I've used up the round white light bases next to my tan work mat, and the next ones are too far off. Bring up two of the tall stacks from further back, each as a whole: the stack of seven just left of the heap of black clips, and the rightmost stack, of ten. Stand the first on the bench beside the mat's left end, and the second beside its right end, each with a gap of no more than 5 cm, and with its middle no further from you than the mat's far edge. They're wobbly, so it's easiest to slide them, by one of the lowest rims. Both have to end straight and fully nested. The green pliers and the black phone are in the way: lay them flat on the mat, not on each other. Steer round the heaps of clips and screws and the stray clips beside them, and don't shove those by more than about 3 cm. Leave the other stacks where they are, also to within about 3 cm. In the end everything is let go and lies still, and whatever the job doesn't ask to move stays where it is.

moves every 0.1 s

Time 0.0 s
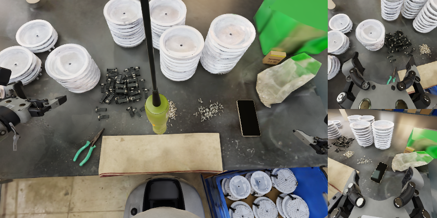C571 R608613284459528587590497543121e611656186 L412608303518556581598499479121e377626198

L502513492497503503460
L504525484495505507460
L506531480493506508460e494492478
L506531479492506508479e491486476
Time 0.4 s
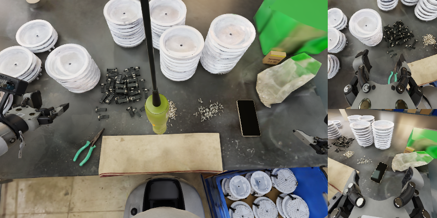C571 R608613284459528587590497543121e611656186 L414617297519563575596506472074e376626193

L503529480492505508491
L504529480491506508500
L505529479490506508500e493482488
L504523483491504507500e492476488
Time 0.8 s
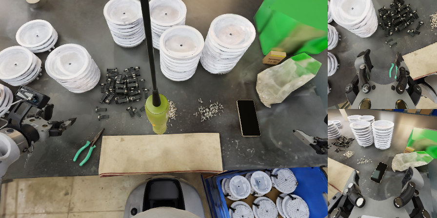C571 R608613284459528587590497543121e611656186 L416629289517574565592511463069e374621188

L503525482490504508500
L504529480488505508500
L505522485490504505500e494474496
L504521485489504506500e493464498
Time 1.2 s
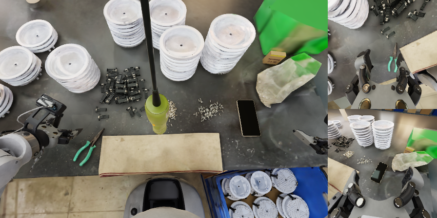C571 R608613284459528587590497543121e611656186 L418638283513584552589513456069e372610187

L502528481486505508500
L503531481484505508500
L503530482483505508500
L500529483483505508500
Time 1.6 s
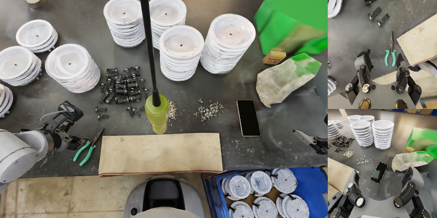C571 R608613284459528587590497543121e611656186 L421649276508595531584511446069e371589191

L498526485485504507500e514445524
L498519490489503505500
L500514493491503504500
L501513494492502503500
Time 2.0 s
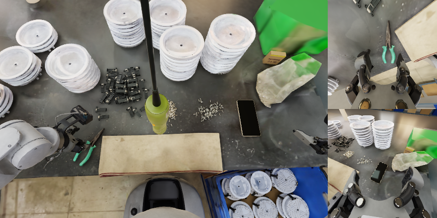C571 R608613284459528587590497543121e611656186 L421657272503599516581507441069e376574199

L501512494492502502500
L501510495493502502500
L500507498496501502500
L500506498497501501500
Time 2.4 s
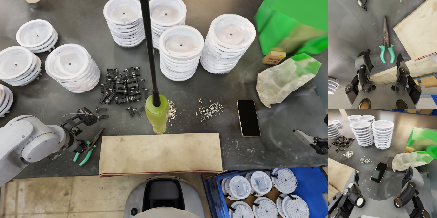C571 R608613284459528587590497543121e611656186 L421660270501600508579504439069e379569205

L501505498496501501500
L501505497496502501500
L501506498496502501500
L501506498496501501500
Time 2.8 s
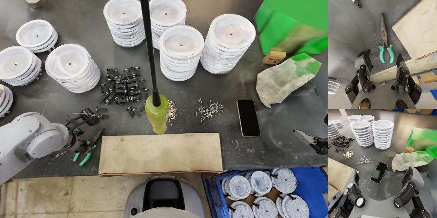C571 R608613284459528587590497543121e611656186 L421663269500600502578501438069e381568208

L500503499
hold
hold
hold
L503510500
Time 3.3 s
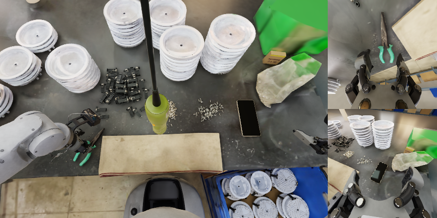C571 R608613284459528587590497543121e611656186 L421664269500600501578501437069e381567210

L505520499
L503521498
L501518498
L500512499
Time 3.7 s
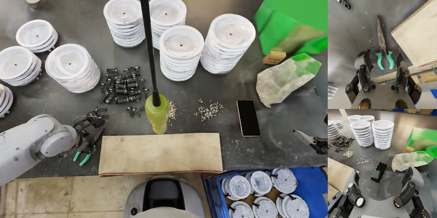C571 R608613284459528587590497543121e611656186 L422671269500600501578501437069e382568213

L499507499
L500503500500500500466
L500501500500499500466
L499501500500499500478
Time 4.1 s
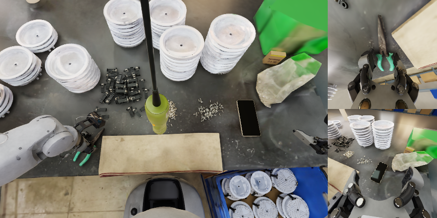C571 R608613284459528587590497543121e611656186 L422672269500600501578501437052e382569214

L500501500500500500485
L500500500500500500485
L500500500500500500485
L500493500
L500485500
L504478500
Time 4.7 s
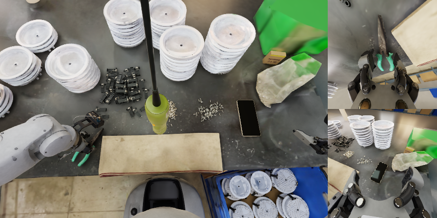C571 R608613284459528587590497543121e611656186 L422669269500600500578500438052e382568212

L508474499
L507483500
L503493502
hold
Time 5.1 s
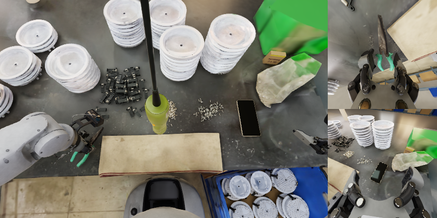C571 R608613284459528587590497543121e611656186 L424664269500600500578500438052e382566211

hold
L508499498500505500490
L516498496500510500490
L524499493500515500490
L528500493500517500490
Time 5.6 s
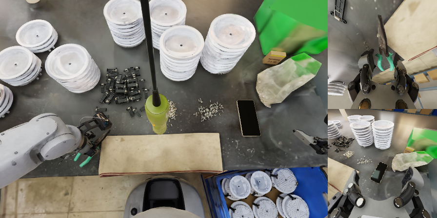C571 R608613284459528587590497543121e611656186 L431663267500600500567500426052e385564214

L530500492500518500490
L530500492500519500490
L530500491500519500490
L530500492500518501490
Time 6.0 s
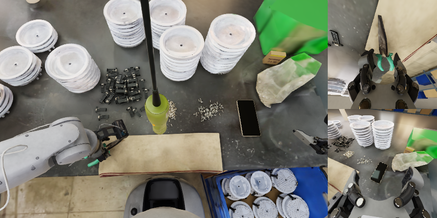C571 R608613284459528587590497543121e611656186 L442663264500600501549500413052e390561219

L530500492500518501490
L530500492500518500490
L517501494500511500490
L515502495500509500490
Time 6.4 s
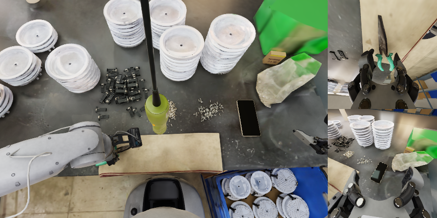C571 R608613284459528587590497543121e611656186 L454663262500600501527501404052e397559226

L517502495500511500490
L518502495500511500490
L511502497500507500490
L507505497500505500490
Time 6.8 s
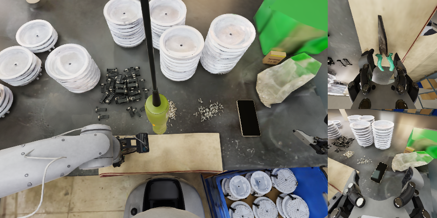C571 R608613284459528587590497543121e611656186 L459664261500600501515501401052e401558230

L506507498500504500490
L506507497499503500490
L505506498500503500490
L504505500
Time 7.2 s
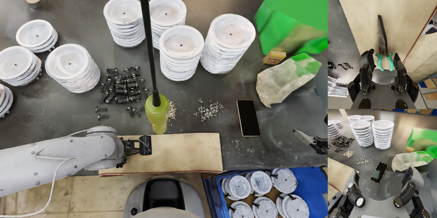C571 R608613284459528587590497543121e611656186 L461667260500600501511501401052e403559232

L504505499500502500490
L504505499500503500490
L504504499
L503502500
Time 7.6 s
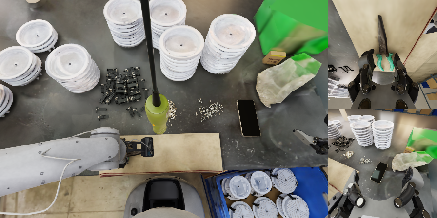C571 R608613284459528587590497543121e611656186 L462669259500600501508501400052e404559234

hold
hold
hold
hold
L500500500500500500516
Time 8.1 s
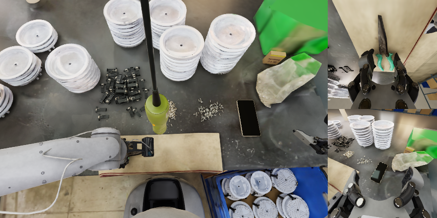C571 R608613284459528587590497543121e611656186 L463669259500600501508501400053e404559234

L500500500500500500516
L500500500500500500511
hold
hold
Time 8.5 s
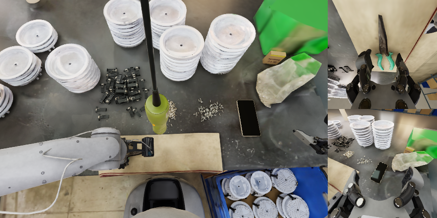C571 R608613284459528587590497543121e611656186 L463669259500600501508501400065e404559234

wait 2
L497486504501500499500
L493471508502500499500
L484465523510499497500
L476467535517498495500
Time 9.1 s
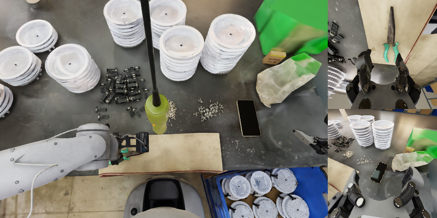C571 R608613284459528587590497543121e611656186 L458658266503599511508510401065e397558225

L474479533516498495460
L477489529513499496460
L478494526511500498461
L478497526512499498479
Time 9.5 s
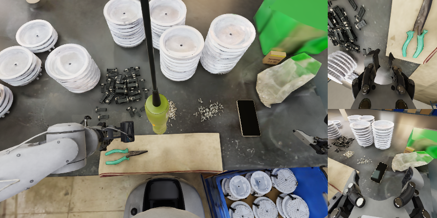C571 R608613284459528587590497543121e611656186 L448653279506595531510530405019e387562215

L477499527513499498491
L479501523512499499500
L478502523513499499500
L477503523514500499500
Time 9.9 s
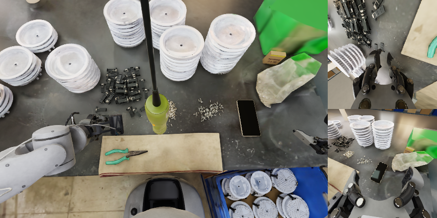C571 R608613284459528587590497543121e611656186 L440653289507588547510547412014e381569209

L481503518510499499500
L481504518511499500500
L476504523515500501500
L482507513510499500500
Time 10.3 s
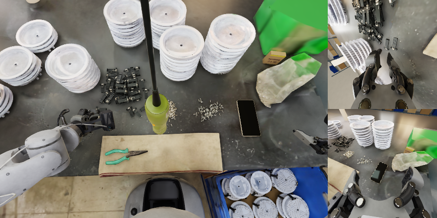C571 R608613284459528587590497543121e611656186 L430653299506575566510565425014e376577203

L481507513511499500500
L477506519516500501500
L473509518517498501500
L474509517517499502500
